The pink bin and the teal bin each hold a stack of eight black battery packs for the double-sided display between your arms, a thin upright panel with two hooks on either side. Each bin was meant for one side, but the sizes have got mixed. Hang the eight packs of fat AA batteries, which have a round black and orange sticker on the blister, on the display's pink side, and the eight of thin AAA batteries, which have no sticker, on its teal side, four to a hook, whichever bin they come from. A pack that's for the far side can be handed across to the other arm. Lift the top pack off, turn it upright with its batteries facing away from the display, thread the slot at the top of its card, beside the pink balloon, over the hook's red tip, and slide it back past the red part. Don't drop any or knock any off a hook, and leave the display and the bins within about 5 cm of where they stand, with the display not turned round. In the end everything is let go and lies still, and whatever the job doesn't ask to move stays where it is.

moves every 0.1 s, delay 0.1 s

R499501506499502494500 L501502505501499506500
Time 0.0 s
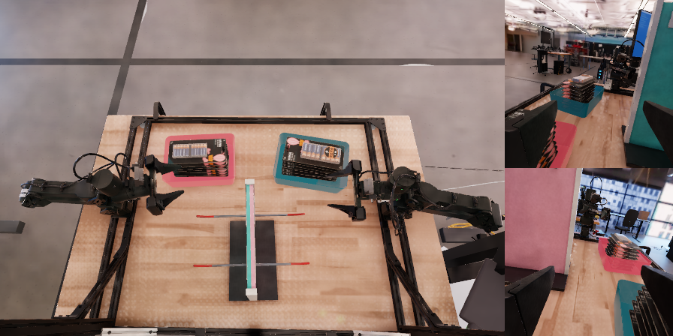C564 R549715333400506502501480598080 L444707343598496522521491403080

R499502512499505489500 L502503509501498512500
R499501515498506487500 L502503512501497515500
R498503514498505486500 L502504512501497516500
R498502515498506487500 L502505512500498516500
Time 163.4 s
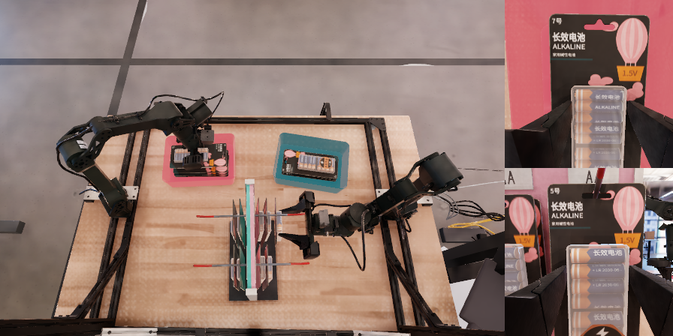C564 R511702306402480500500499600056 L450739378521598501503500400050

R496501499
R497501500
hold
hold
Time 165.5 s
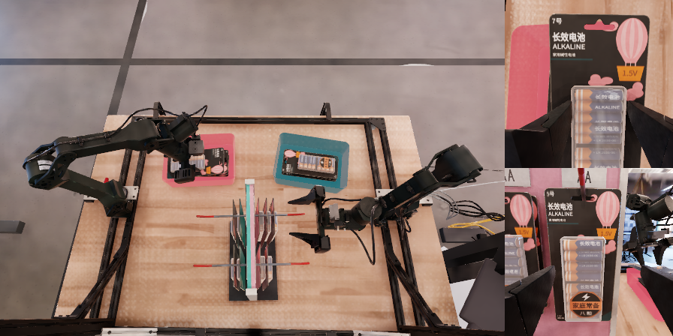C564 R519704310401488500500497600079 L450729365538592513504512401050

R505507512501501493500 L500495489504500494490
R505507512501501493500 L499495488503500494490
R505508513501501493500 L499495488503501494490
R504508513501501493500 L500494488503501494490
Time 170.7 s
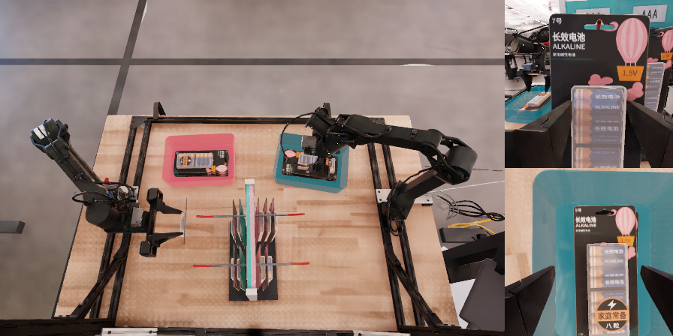C564 R543735368466594507516498599079 L449702308600501500500506400050

R503502504499500497500 L502498497497499498490
R502502504499500497500 L502499496
R501502503 L501499497498500499490
R502502503499501498500 L502499499
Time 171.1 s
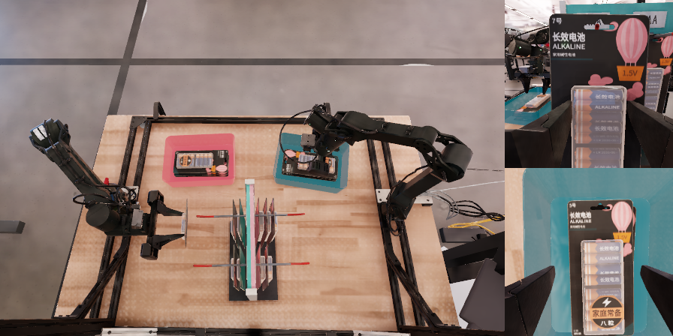C564 R543736370470595506516499599079 L450701307600499502502503400050

R502502503499500497500 L503500500
R502502504499500497500 L503501500
R502502504499500497500 L503500499
R502502504499500497500 L503499500
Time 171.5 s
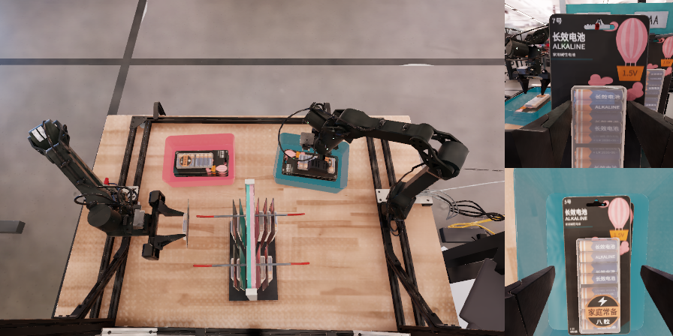C564 R544737372473596505517500599079 L451701307600498502502503400050

R502501503 L502499500
R502501503 L502500500
R502502503499500498500 L503499499
R502502502 L502500499
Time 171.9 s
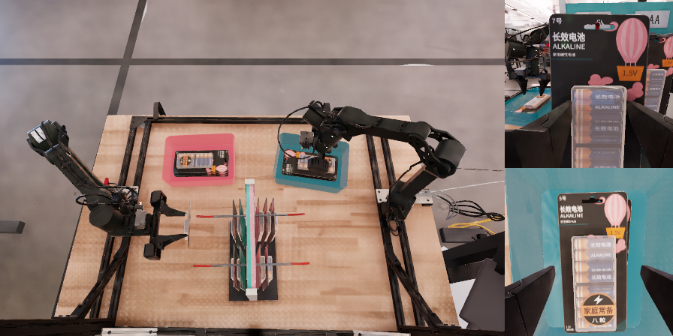C564 R545738373476597504517500599079 L452701307600499502502503400050

hold
hold
hold
R499505499 L503499501
R497510499501500500500 L505498501
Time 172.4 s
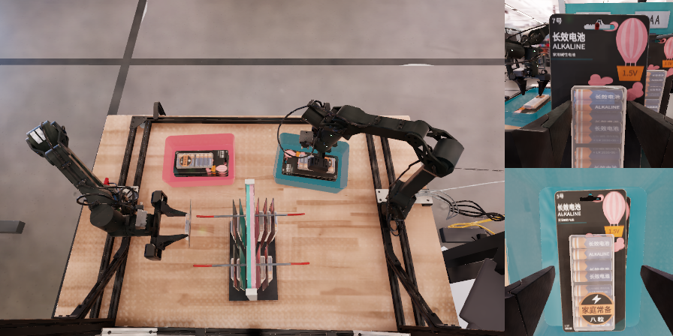C564 R545738374477597503517501599079 L453701307600498502502503400050

R496513498501499499500 L506498500
R496514498 L506499500
R496514499 L506499500
R496514500 L506498500
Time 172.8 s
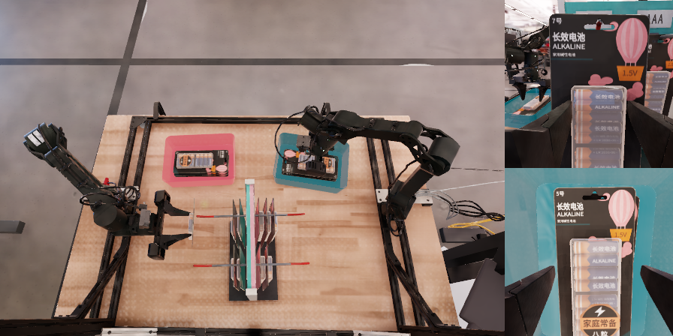C564 R544742373478597504515499599079 L455701307600499502502503400050

R497512501 L505500500
R498510500 L505500500
R499507500 L506502500
R500505500 L506501500
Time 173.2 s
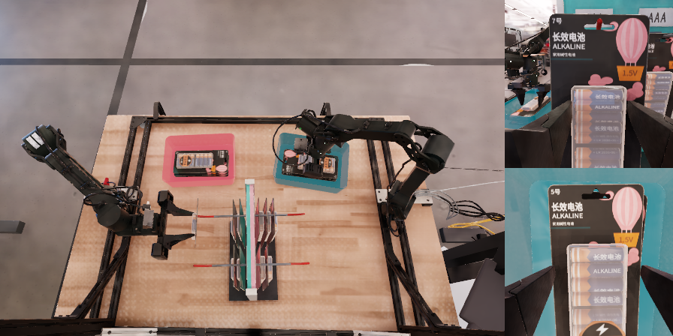C564 R542747373478597504515499599079 L457701307600499502502503400050

R500502500501500500460 L505501500
R500501499501500500460 L505501500
R500500499500500500460 L506501500
R500500500499500500460 L507501500
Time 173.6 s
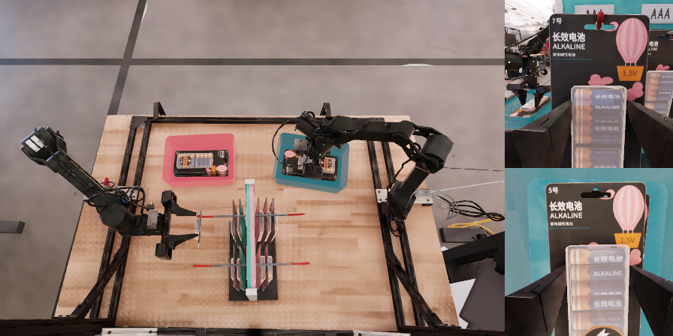C564 R542748373478597505515499599056 L460702307600499502502503400050

R500500500500500500460 L510501500500500499490
R500500500500500500460 L512501500500500497490
L513500499500501495490
L513500500500501495490
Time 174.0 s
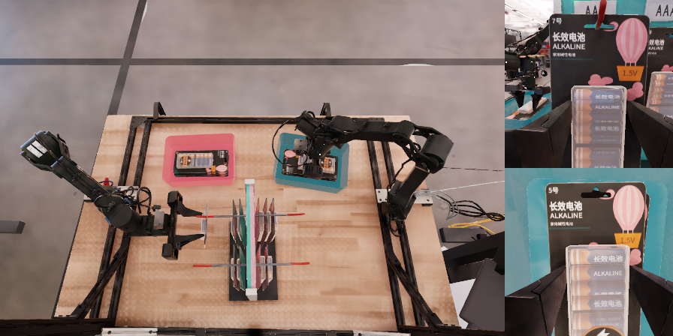C564 R542748373478597505515499599056 L464703307600496502502502400050

L508500500500500497490
R500497500 L508500500500500497490
R500496500 L509500500500500497490
R500496500 L508499501500500497490
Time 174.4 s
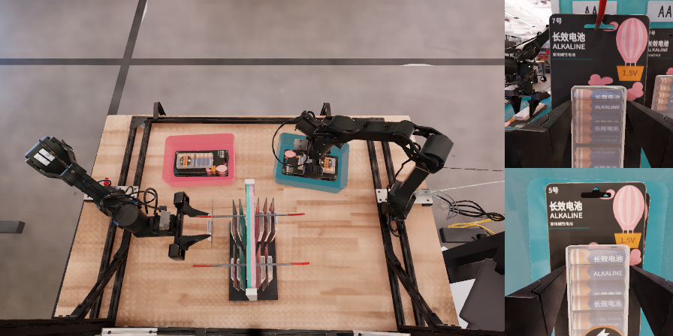C564 R542748373478597504515499599056 L468703307600492502502502400050

R499494500 L508500500500500497490
R500492500 L508500500500500497490
R500492501 L508499500500500497490
R500494501 L505500499
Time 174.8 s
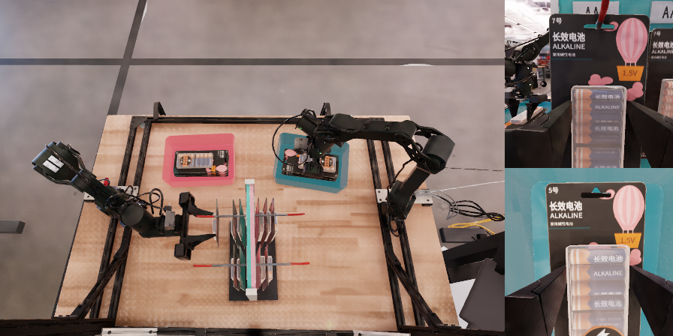C564 R542746373478597504515499599056 L471703307599488502502502400050

R500495500 L505500499500500498490
R499494500 L505500500500500497490
R500494500 L506500501
R500494501 L505499500500500498490
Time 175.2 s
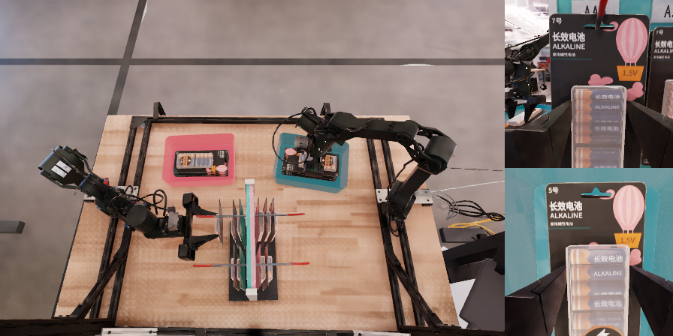C564 R542744373478597504515499599056 L473703307599485502502502400050

R500495501 L505499500
R499496500 L503500500
R500497500 L503500500
R500498501 L504499500500500499490
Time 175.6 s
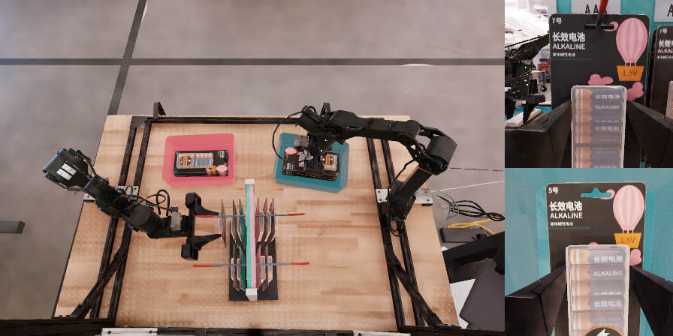C564 R542742373478597504516499599056 L475703307599484502502502400050

R500497501 L505499500
R500497500 L505500499
R499497500 L505499500
R499497500 L503500500
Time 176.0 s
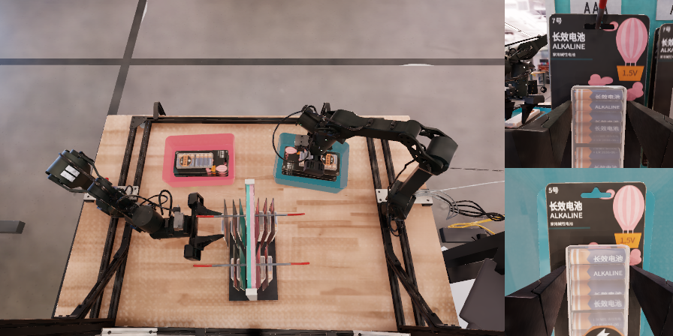C564 R542742373478597504516499599056 L477703307599483502502502400050

R500498501 L503500500
L504500500
L504499500
hold
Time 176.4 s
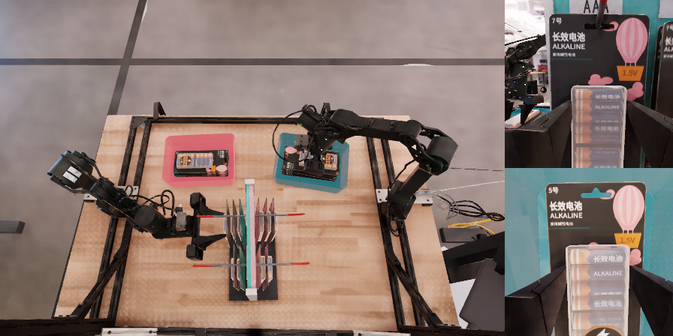C564 R542741373478597504516499599056 L478703307598483502502502400050

hold
hold
hold
R500494499 L500500500500500499530
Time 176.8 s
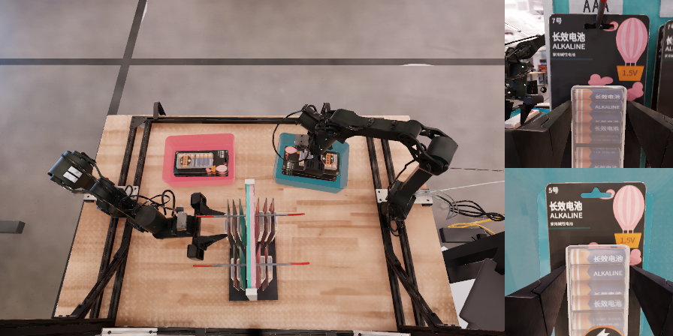C564 R542741373478597504516499599056 L479703307599483502502502400050

R500488499 L500500500500500499530
R499488500 L500500500500500500526
R500491496502500501490 L497501500500500500507
R500491492504500502490 L495500500
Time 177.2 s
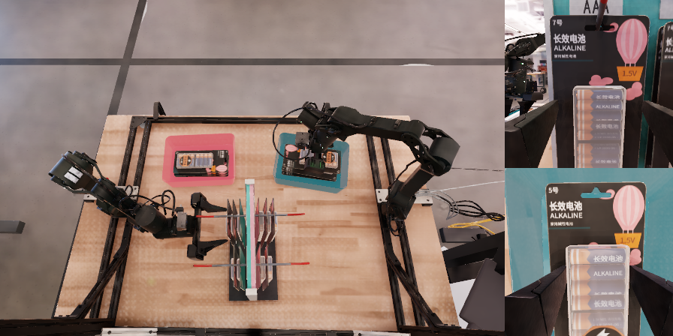C564 R542737373478597505515499599056 L479703307598482502502502400078

R500491489504501502490 L491501500
R500491489503501503490 L488501500
R500492489503500503490 L487500500
R500493488504500502490 L488501502497501501500
